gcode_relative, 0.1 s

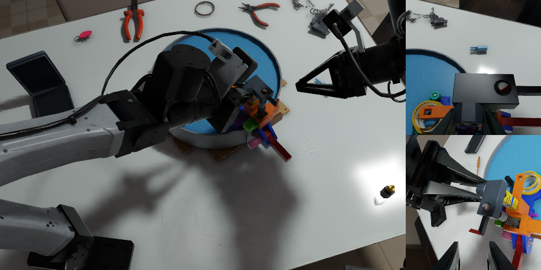R 286 -88 231, -6 89 -45, 72 -27 -64, 24. L 293 17 184, 61 -61 -51, -71 -71 -1, 22. Camera -88 -1 737, 46 12 -88, 13 -99 -7

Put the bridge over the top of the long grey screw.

T1 G91 G1 X0.0 Y0.0 Z0.0 A0.0 B0.0 C0.0 S24.8
T2 G91 G1 X0.3 Y0.0 Z-0.8 A0.0 B0.0 C0.0 S8.9
